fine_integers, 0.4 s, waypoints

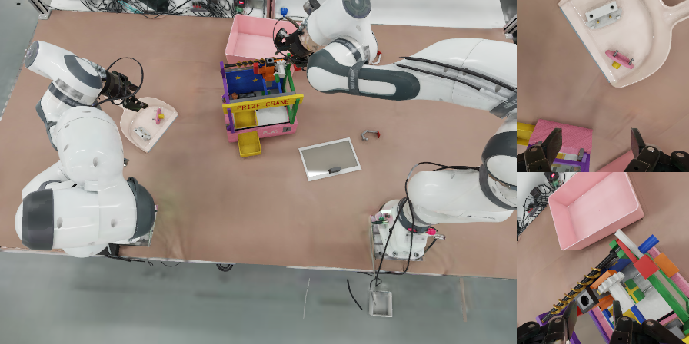R 443 -42 359, 34 37 -86, -38 -79 -49, 40. L 344 454 237, 27 -37 -89, 84 54 3, 73. Camera -207 10 1090, 32 1 -95, 5 -100 1
44341,-4219,35922,-25771,6417,-3437,3973,34422,45361,23728,12970,23717,-2745,7276

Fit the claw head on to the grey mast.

44431,-2264,36602,-25770,9430,-1721,3945,33321,49496,18335,12082,26493,-1726,7415
